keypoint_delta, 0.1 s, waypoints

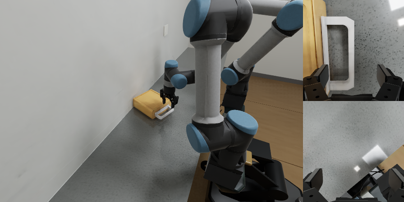R 351 376 1221, 1 100 -2, 93 0 37, 85. L 112 678 898, 0 100 0, 70 0 -71, 64. Camera 798, 0 59 81, 100 0 0

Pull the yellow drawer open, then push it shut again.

L500479503514499484486500516
